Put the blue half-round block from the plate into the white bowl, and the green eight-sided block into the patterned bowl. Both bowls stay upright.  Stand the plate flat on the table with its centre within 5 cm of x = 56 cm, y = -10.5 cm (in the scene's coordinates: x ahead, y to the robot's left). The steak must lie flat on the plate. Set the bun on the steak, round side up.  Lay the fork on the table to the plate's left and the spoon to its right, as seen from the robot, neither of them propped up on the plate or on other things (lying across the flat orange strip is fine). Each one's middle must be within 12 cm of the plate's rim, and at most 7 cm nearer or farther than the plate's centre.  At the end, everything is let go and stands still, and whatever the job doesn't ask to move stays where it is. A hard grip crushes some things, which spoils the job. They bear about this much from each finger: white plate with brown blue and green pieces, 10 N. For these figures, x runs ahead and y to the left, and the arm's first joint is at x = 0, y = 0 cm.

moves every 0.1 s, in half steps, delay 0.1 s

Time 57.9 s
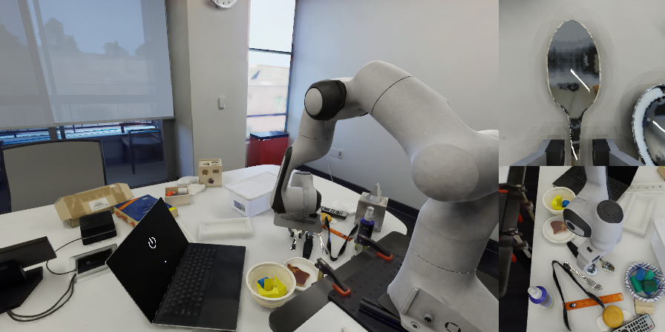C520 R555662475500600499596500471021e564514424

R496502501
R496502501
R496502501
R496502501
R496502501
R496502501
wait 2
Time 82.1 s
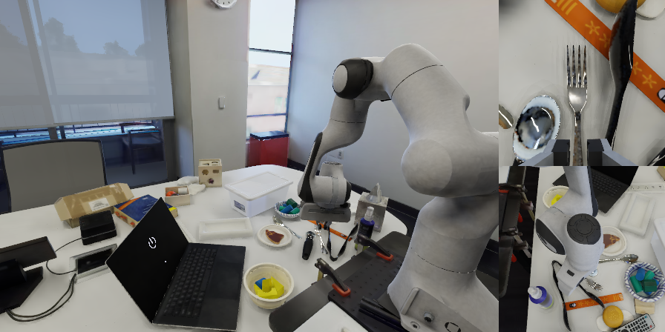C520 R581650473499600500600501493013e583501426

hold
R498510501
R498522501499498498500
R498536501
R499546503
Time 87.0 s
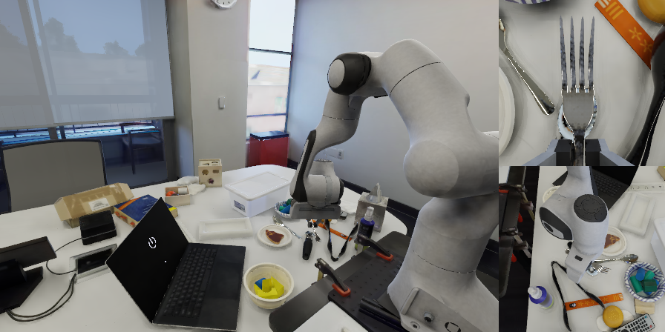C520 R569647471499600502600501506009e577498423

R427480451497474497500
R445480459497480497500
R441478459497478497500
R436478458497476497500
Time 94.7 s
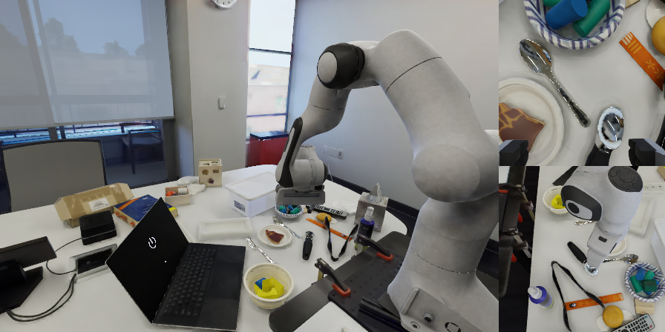C520 R559636483502600501600499498075e569494417

R564508563497544503500
R564508565497544503500
R562508564497544503500
R562508564500544504500
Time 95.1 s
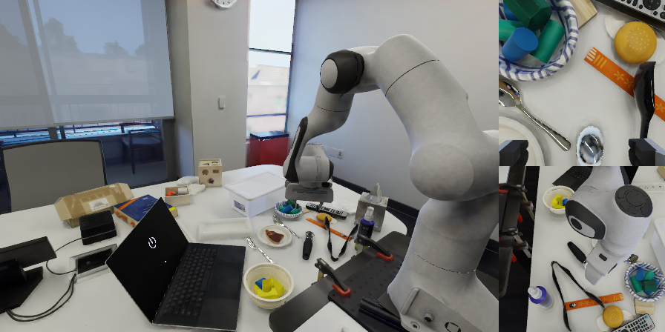C520 R570636492502600500598498479075e573496420

R562508566500544504500
R562508564500544504500
R562508566498544505500
R565508567498544505500
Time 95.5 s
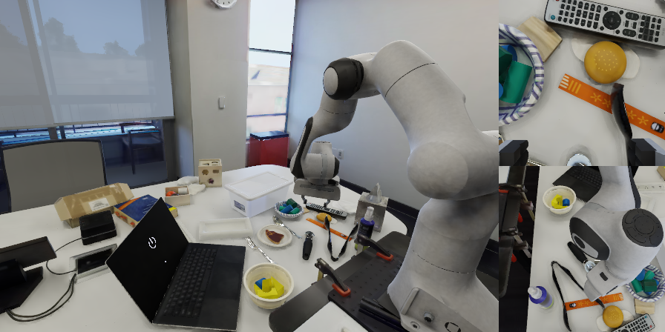C520 R579636499502600501593498463075e576499423

R562508566498542505500
R562520566500542504500
R556530562500540504500
R551538557500538504500
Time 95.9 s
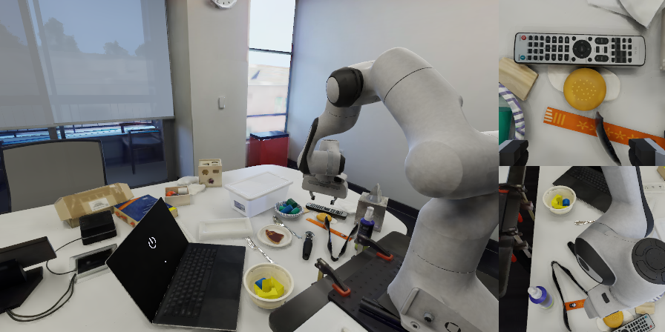C520 R591637509502600500583499445075e580505427

R535536544500530504500
R516542530500520504500
R503542518500514504500
R494540513498512505500
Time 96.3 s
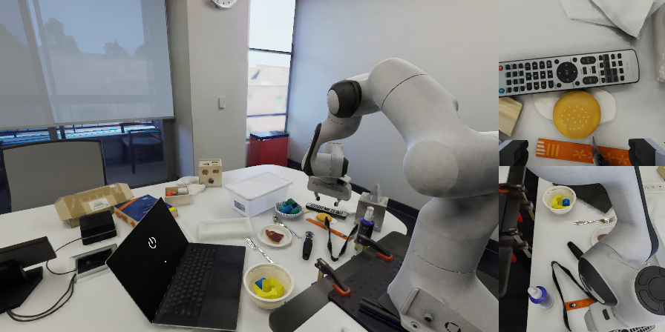C520 R596642513502600500578499438075e582511430

R493536509500510504500
R493530509500510504500
R493520509500508506500
R493518509500508506500
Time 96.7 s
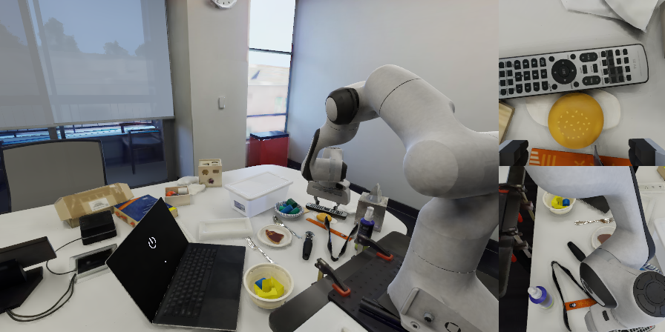C520 R597647513503600499578497437075e582516431

R493516509500510506500
R495518509500510506500
R495522509500510506500
R495518509500508506500
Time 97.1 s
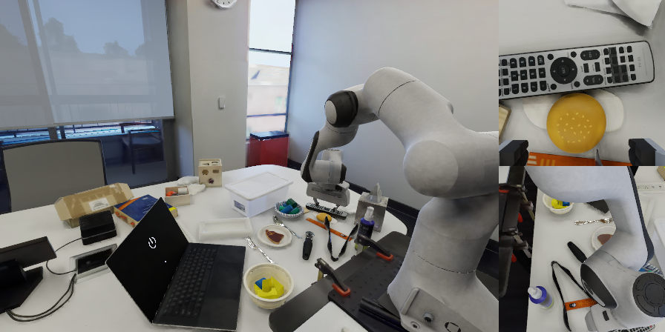C520 R596649514503600499578497437075e582518431

R495512509501508508500
R495506510503510507500
R495502510503510507500
R497500510502508506500
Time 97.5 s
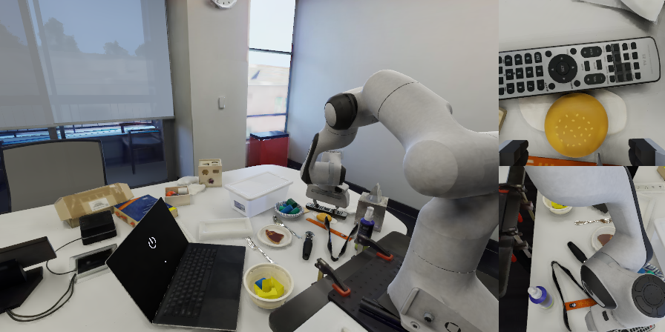C520 R596651514503600499578497437075e582519432

R497502508502508506500
R497502508502508506500
R497502508502508506500
R497502508502508506500
R497502508502508506500
R497502508502508506500
R498502505501506504500
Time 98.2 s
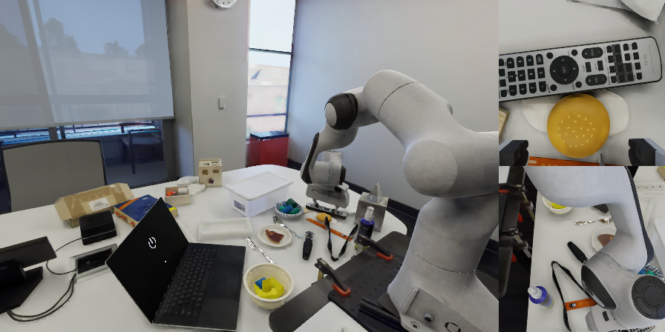C520 R596651514502600499577498436075e582519432

hold
hold
hold
hold
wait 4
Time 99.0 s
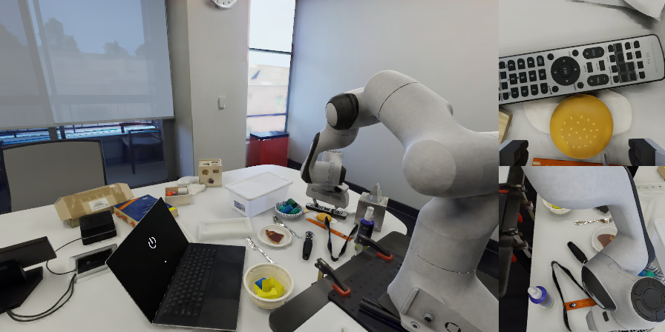C520 R596651515500600500575500434075e583520432

R502518499
R504532500
R504534500
R503538503
R501536504
R500530504
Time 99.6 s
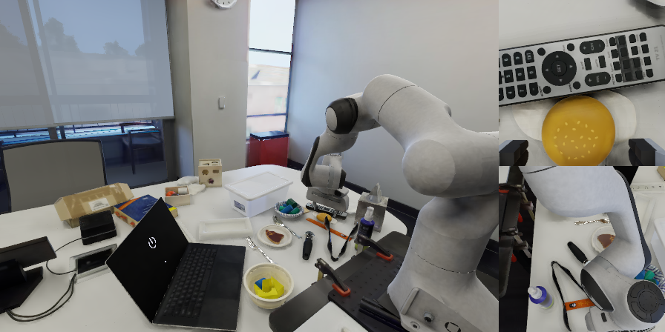C520 R596656514500600499575499434075e584523433

R500526504
R500520504
R500518504
R501516504
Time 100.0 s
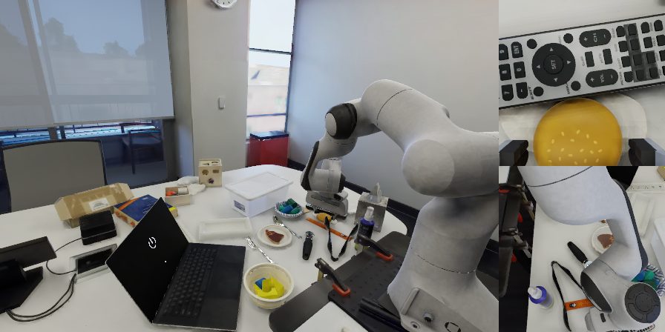C520 R596660514500600499575499434075e584527433

R501518504
R501514504
R500508504
R500504504
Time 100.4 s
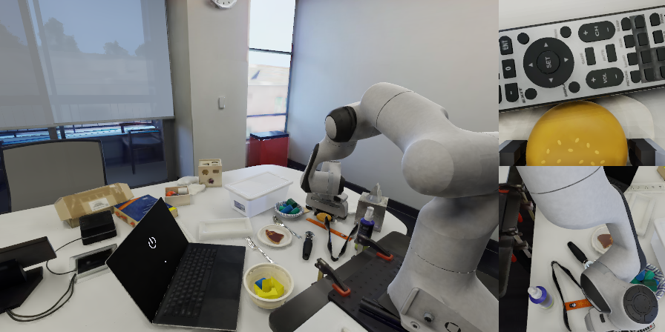C520 R596662514500600499575499434075e584529433

R500500504
hold
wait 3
R500500500500500500495
R500500500500500500495
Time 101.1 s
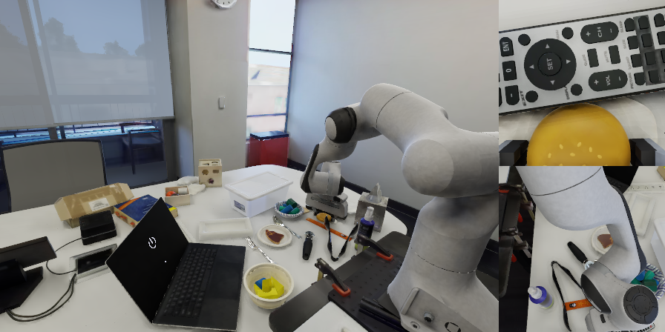C520 R596663515500600500575500434075e584530433

R500500500500500500495
R500500500500500500494
R500500500500500500495
R500500500500500500495
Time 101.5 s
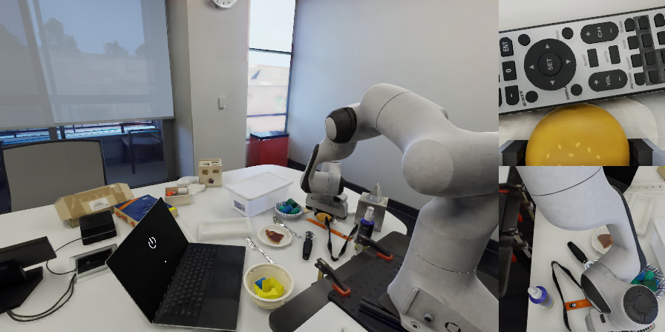C520 R596663515500600500575500434072e584530433

R500478500500500500507
R500458500
R499414498
R498372494
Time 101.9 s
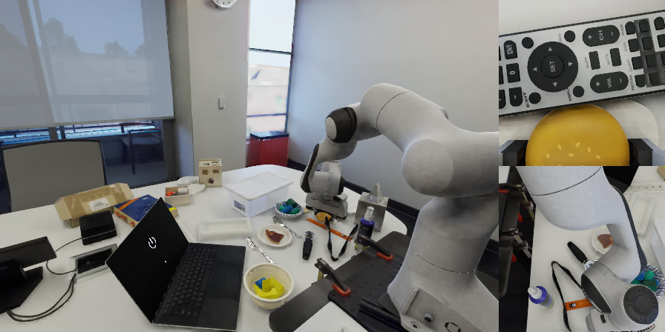C520 R596662515500600501575500434072e584528433

R471352470497496499500
R444350440493492498500
R447388431490490497500
R437428417490488497500
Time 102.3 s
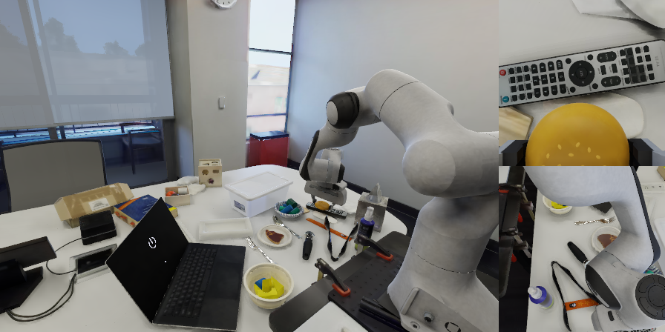C520 R592646518499600504576504435072e583518431

R440462412490488495500
R437482411491488495500
R452488427496490495500
R445486431496490495500
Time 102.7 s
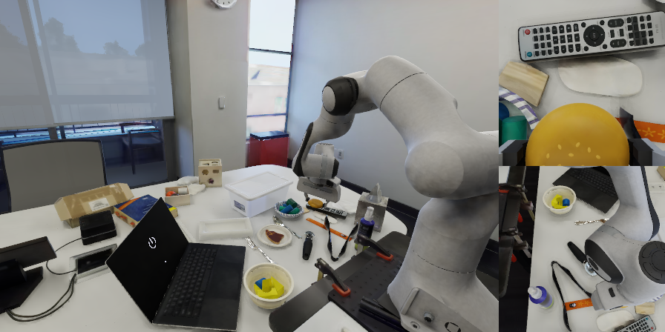C520 R581642510498600501579502439072e577509428

R441482431497490497500
R430478426497488497500
R445474438499490496500
R441474433499490496500
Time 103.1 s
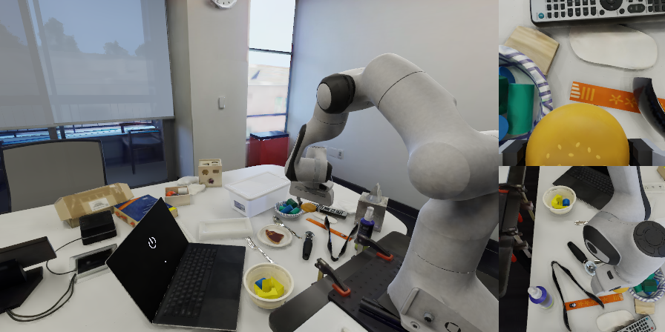C520 R572643503499600501582501442072e572508425

R441474431497490497500
R434476425497490497500
R449476436497492497500
R447476435499490496500
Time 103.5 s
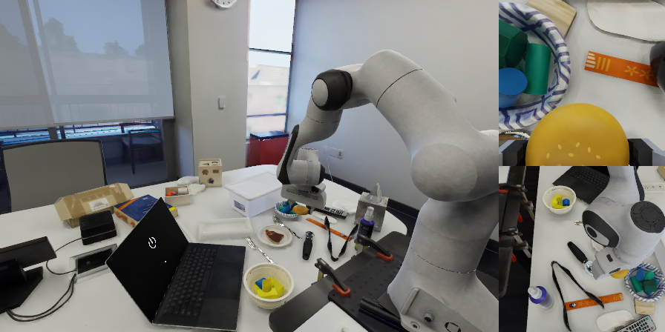C520 R561644497499600500584501446072e567506423

R443478432499490496500
R435478427499488496500
R449478436499490496500
R447478435499490496500
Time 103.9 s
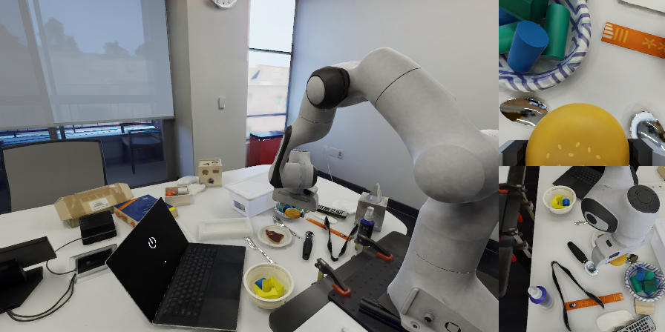C520 R551644491499600500586501450072e563505420

R446478433499490496500
R437478428499488496500
R452476439499490496500
R452488437499490496500
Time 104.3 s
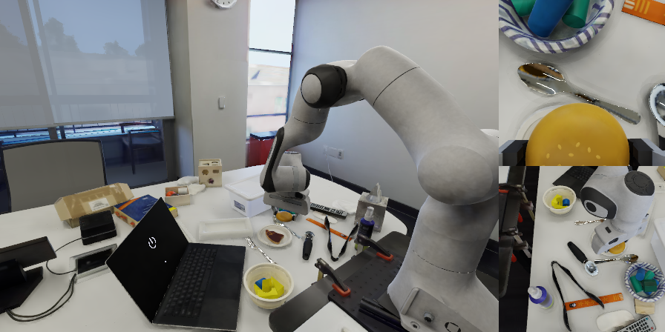C520 R541645484499600500588501453072e558504417

R452500437499488496500
R449508436499488496500
R464508447499490496500
R483524462500494496500
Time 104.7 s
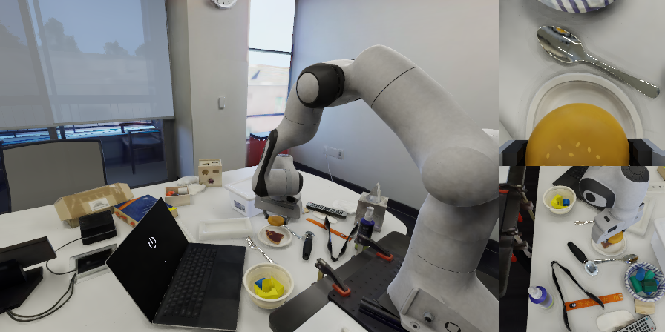C520 R532646477498600500590502457072e554504414

R499536477500496494500
R509544484500496494500
R509546490500496496500
R504540494
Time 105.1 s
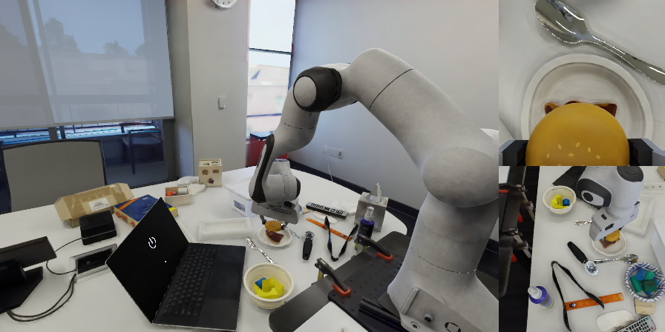C520 R530650474499600499591501458072e552507414

R500534496
R499520496
R499516498
R502514499
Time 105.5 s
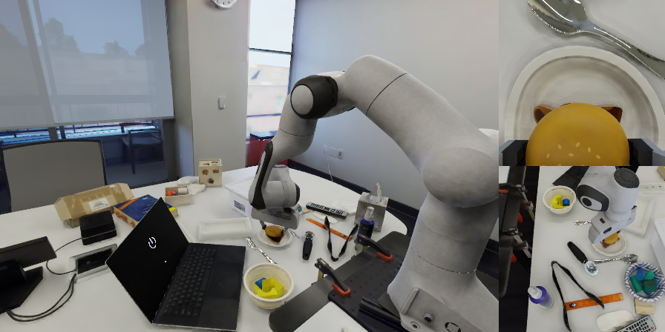C520 R530655474499600500591501459072e551511415

R502516499
R503518497
R503516497
R503512497
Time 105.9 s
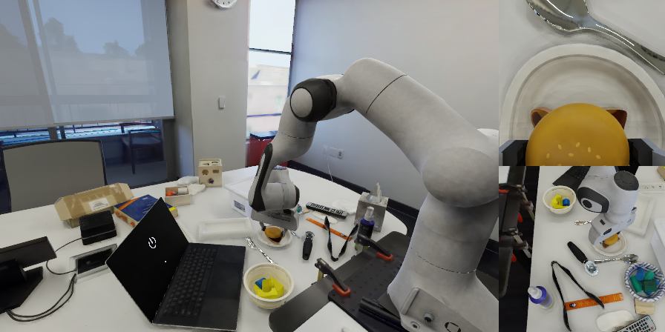C520 R530657474499600500591501459072e551513415

R503506497
R501502497
hold
R501500497
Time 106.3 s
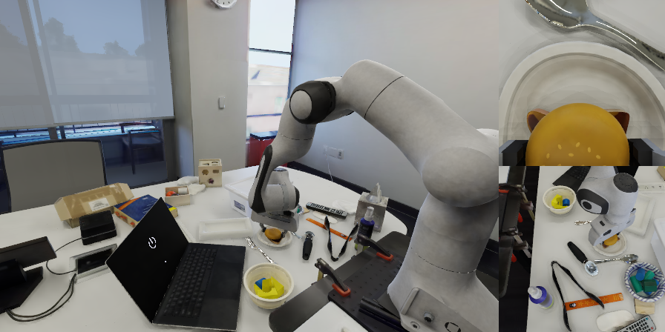C520 R530659474499600500591501459072e551514416

R502500495
R502500495
R502500495
R504500494
R504500494
R504500494
R505500496
R505500496
R505500496499498498514
R503500497499498498506
R502500495499498498505
R502500495
R503500497
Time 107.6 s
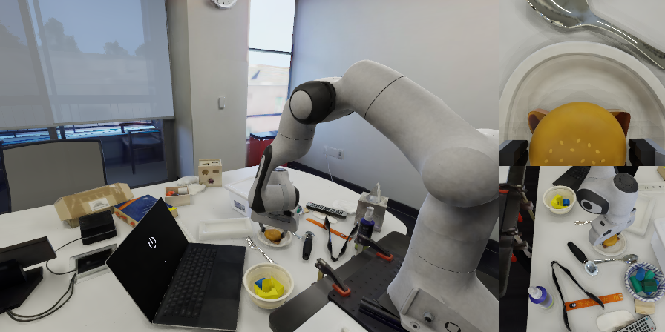C520 R530659474499600500591501459075e551514415

R503500497
R504482494
R504464494
R508420486
R512380480
R520344462
R522366457496496495500
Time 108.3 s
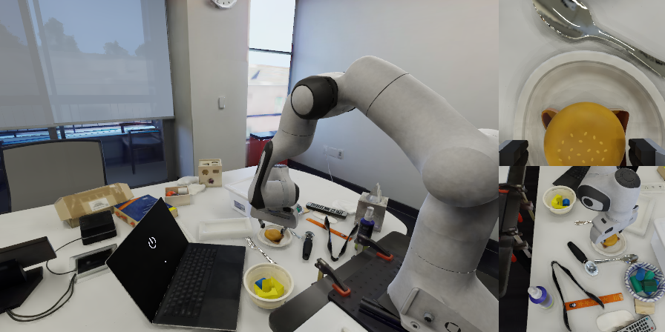C520 R529653475498600502591503458075e552509414

R525358438493496494500
R530360424493496494500
R537356413495496493500
R535386424495498493500
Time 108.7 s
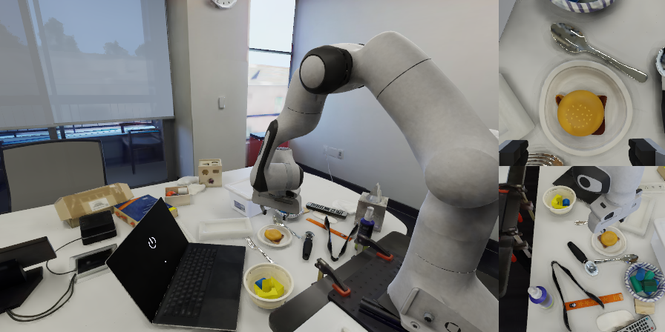C520 R530635472498600502591503459075e554494408

R532402427493498494500
R530418434493498494500
R525444449493498494500
R523462459494498496500
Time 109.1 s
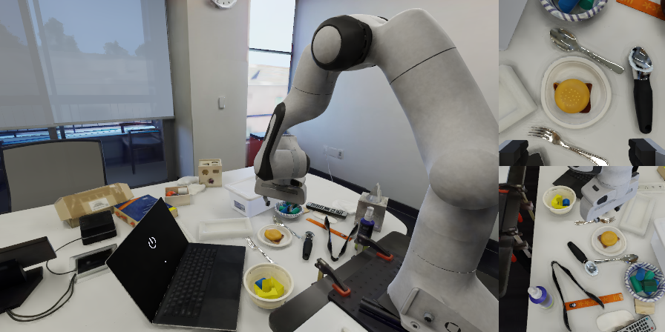C520 R532622466498600502591503459075e558482400

R518474465496498495500
R516482470496498495500
R515484473496498495500
R513482473496498495500
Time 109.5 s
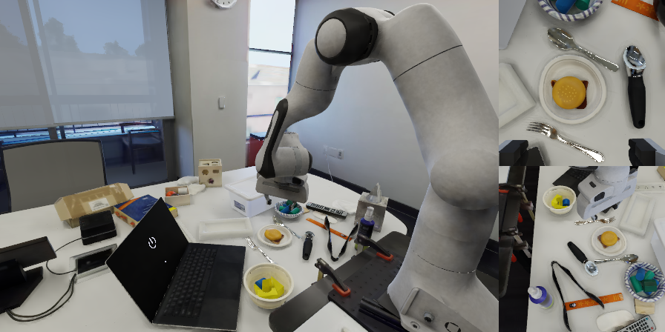C520 R533620464498600502591502459075e559480398

R512482476496498495500
R512482476496498495500
R512482476496498495500
R512482476496498495500
R512482476496498495500
R510482477
R508484482
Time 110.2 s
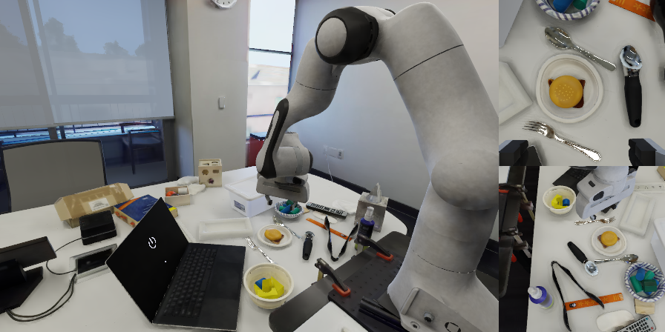C520 R534620463500600501592500460075e559479397

R504490488
R504494494
R503498497
hold
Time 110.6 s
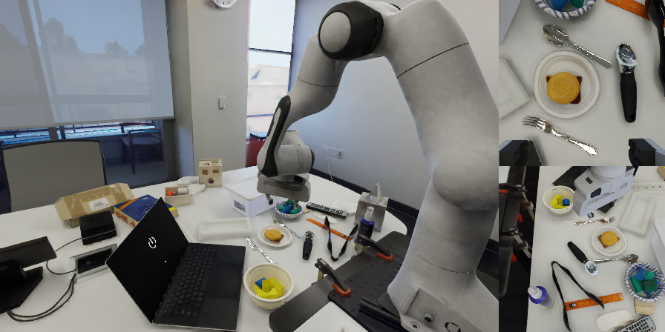C520 R535618461500600500592500460075e559478396

hold
hold
hold
hold
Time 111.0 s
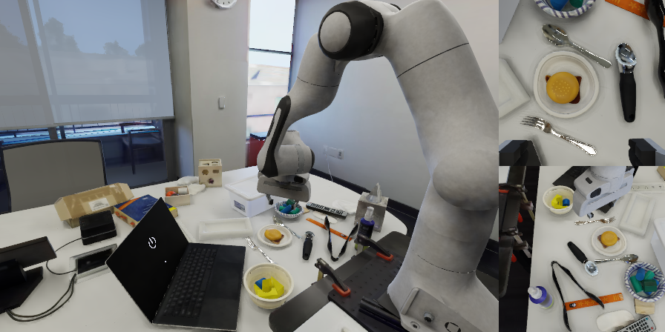C520 R535618461500600500592500460075e559478396

hold
hold
hold
hold
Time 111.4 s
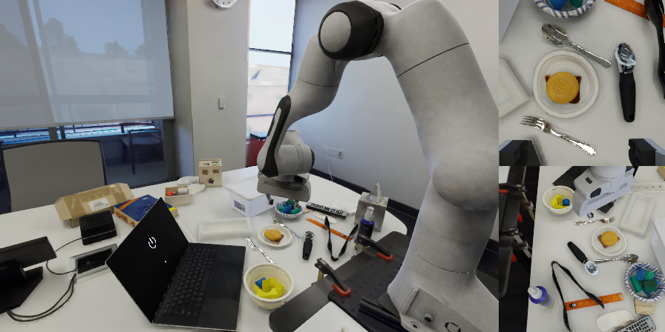C520 R535618461500600500592499460075e559478396

hold
hold
hold
hold
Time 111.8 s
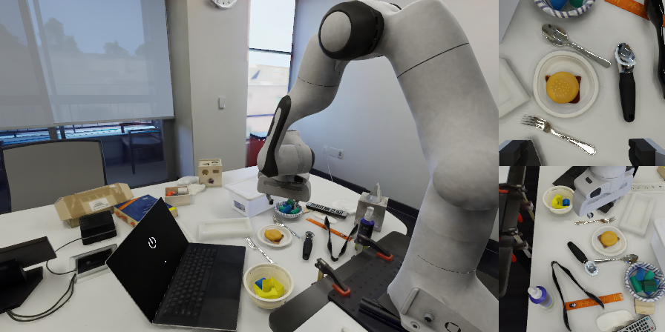C520 R535618461500600500592500460075e559477396

done
